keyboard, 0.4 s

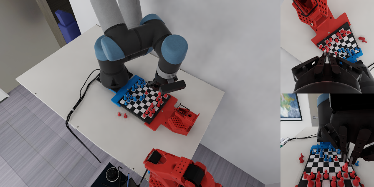R 84 614 438, -5 98 19, -96 1 -29, 7. Camera 720, -1 83 55, 100 1 0

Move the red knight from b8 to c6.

> a10 f26 w1 q10 x7
